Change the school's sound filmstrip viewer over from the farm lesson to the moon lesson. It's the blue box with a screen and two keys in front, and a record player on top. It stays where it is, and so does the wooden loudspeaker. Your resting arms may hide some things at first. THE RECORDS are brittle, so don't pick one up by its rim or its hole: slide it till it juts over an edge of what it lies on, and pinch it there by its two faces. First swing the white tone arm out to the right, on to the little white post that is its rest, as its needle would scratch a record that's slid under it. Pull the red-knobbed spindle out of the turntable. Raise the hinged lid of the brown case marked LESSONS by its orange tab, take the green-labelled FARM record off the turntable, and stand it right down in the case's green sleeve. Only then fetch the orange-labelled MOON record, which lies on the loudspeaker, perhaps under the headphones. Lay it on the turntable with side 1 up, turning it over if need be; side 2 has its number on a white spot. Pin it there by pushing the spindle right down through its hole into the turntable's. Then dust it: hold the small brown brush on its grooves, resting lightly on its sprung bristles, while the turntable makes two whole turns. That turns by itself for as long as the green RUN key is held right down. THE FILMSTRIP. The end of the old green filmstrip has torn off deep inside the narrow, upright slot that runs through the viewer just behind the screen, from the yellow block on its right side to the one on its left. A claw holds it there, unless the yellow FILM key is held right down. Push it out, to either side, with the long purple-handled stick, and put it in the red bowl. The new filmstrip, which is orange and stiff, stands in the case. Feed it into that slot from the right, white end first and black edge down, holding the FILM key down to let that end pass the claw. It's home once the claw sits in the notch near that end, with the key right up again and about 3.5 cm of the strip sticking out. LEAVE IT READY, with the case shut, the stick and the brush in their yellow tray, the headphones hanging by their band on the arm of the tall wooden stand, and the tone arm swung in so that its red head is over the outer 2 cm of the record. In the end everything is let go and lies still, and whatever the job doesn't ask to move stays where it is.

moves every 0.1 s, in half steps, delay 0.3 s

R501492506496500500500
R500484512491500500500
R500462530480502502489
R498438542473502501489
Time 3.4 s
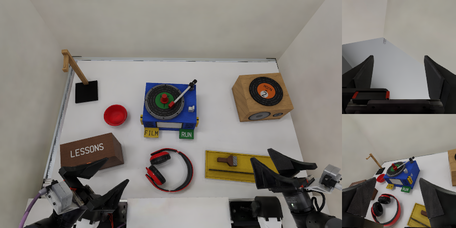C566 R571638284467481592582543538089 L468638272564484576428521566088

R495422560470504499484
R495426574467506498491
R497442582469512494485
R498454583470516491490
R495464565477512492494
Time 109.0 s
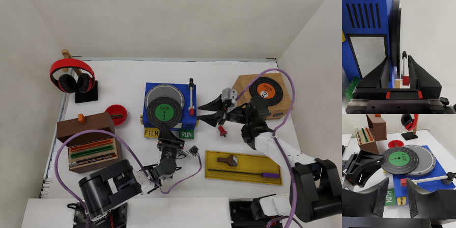C566 R530671330403504523522499597036 L500690323517507598501400506031

L502498503
L502498503
L502498503
L501496502
hold
L500498500502500499468
L500498500500500500468
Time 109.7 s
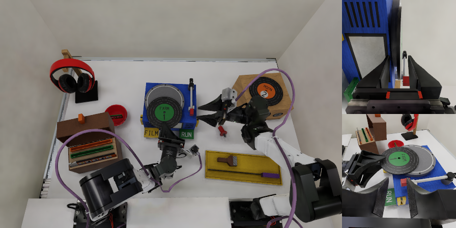C566 R530671330403504523522499597036 L501690324518507598502400507031

L500498500499500498480
L498500501499500498495
L498500501500500500495
L500500500500500500495
hold
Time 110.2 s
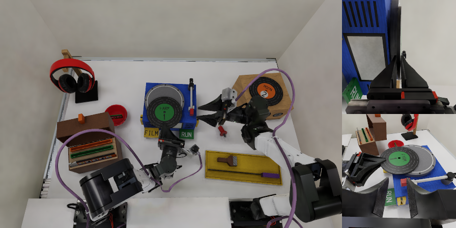C566 R530671330403504523522499597036 L501689324518506598501400506005

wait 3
L500496500
R499500498 L500492500
L497480499
L496468497
L493452492497500499495
L490442487495500498495
L489430483494500497495
L489424481494500497495
L493408488493500495495
L497394495493500492495
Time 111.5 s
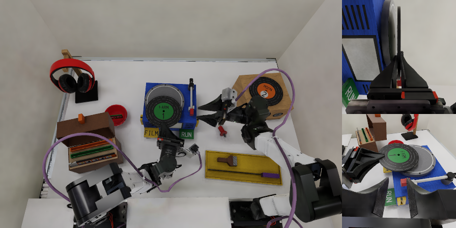C566 R530671330403504523522499597036 L499684324518509598503400508005

L492372502493500488495
L489360504492502486495
L470358500488502486495
L454362496486502487495
L434376480483502491495
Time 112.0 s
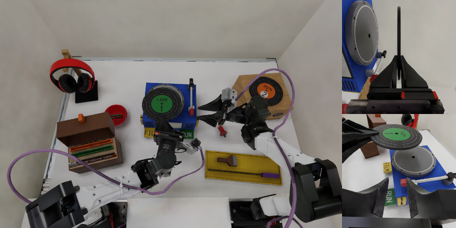C566 R530671330403504522522499597036 L498663323519510598497401511005

L423388468482504492495
L408408453476504495495
L398422444475502496495
L388450430469502497495
L383472421463500500495
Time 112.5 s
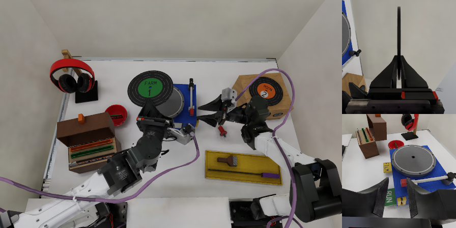C566 R530671330403504522522499597036 L488633322521513597487402516005

L380510411455500502495
L380534404447498504495
R495498498 L392576400436494508495
R488500495501498502500 L404600398428490510495
R470502491501496502500 L421626400418486513495
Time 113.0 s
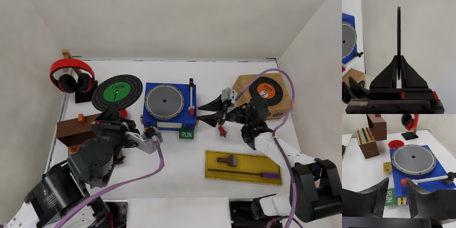C566 R530671330403504522522499597036 L465620309521527594482407531005

R456502488500494504500 L437648407410480516495
R444506485499494507500 L451648420409476516495
R439512488498494508500 L462640432410474516495
R438518491497494506500 L470614457425478514495
R437518494497496506500 L470592475438484512495
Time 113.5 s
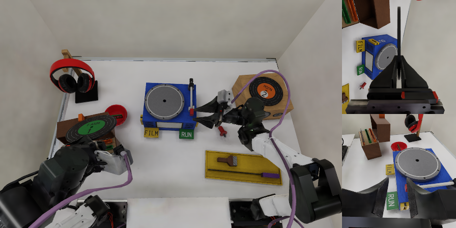C566 R525670327402502519519497598036 L447636291511565575482427566005

R437512494498496508500 L469570494452492508495
R435508495499496507500 L469554506462500505495
R439506497499496507500 L471546514467506507495
R441502501500498509500 L473542517469510506495
R452494508502500508500 L481536515475514505495
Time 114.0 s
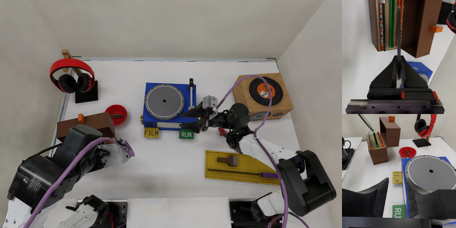C566 R512673322401499511511499599036 L439654286496591542471458586005

R462488514505500509500 L485530510480512504495
R477482520504502507500 L493522504486512503495
R488482523504504507500 L499514498492512502495
R491486521503504505500 L501512497493510504495
R493488520 L500512496495508503495
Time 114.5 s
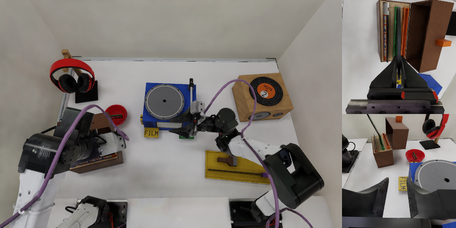C566 R503676318400498507507501600036 L434659289493596528471472591005

R493490520 L498512497495506503495
R492492518 L498512497495506503495
R494494517 L498508497495504503495
R497496511 L499504498
R498496505
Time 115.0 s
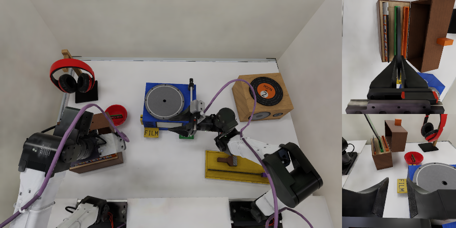C566 R503675319400496508508499600036 L434660289494596526474473593005

hold
hold
hold
hold
hold
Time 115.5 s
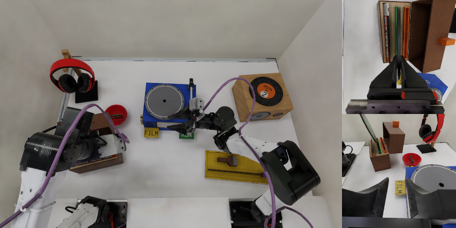C566 R502674321401495509509499600036 L434660289494597525475474593005

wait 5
L499502503
L498502505497500499495
L499506510493500499495
L496508514489502497495
L494506517488502495495
L494502517490502494495
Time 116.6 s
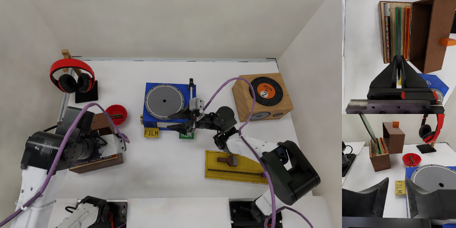C566 R502674321401495509509499600036 L434661289494597523476476594005

L496498514494502497495
L499502514494502497495
L497506515494502497495
L498510517494502497495
L496514518491502496495
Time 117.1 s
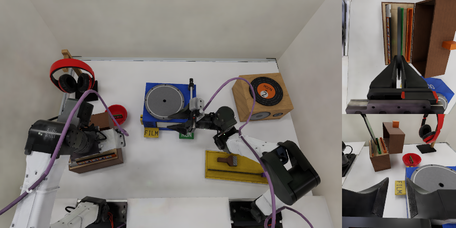C566 R502674321401495509509499600036 L433663291495599516475484595005

L498516517492502498495
L498514517494500497495
L499514514495500498495
L499514514
L500514512
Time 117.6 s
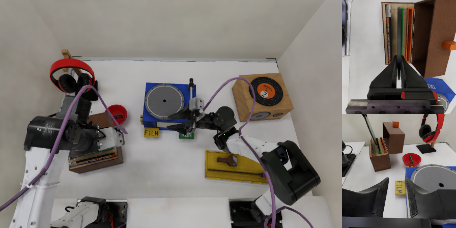C566 R502674321401495509509499600036 L433662292496599513475486596005

L500514512
L500514512
L500514512
L498514513
L500514512
L500514512
L500514512
L500514512
L498514513
L500514512
L500512512
L499510510499500498495
L501508506502500499495
L502504503504500500495
L503502501504500500495
L503500498507500501495
L503498498508500502495
L503498496508500502495
L503498501
L501496502
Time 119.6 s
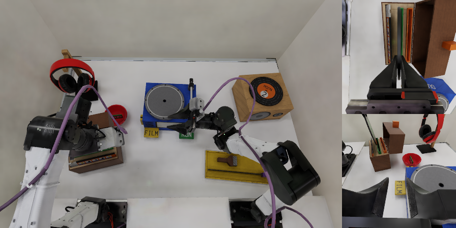C566 R502674321401495509509499600036 L433662291496599514476486596005

L500496504
L503496505
L503496505
L503496505
L501496506
L500496504
L500498504
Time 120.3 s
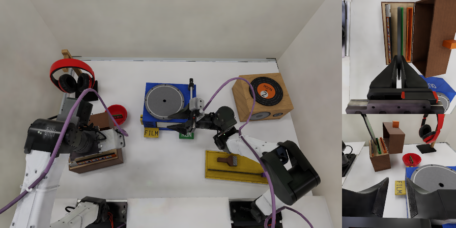C566 R502674321401495509509499600036 L433663291496599515477485596005

L500498504
L500498504
hold
hold
L498500497
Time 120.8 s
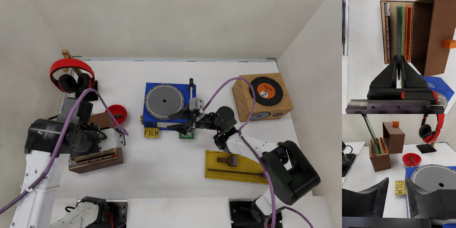C566 R502674321401495509509499600036 L434662292496599516475483595005

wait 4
L499504498
L499508498
L499512498
L499514498
L501514502
L501514502
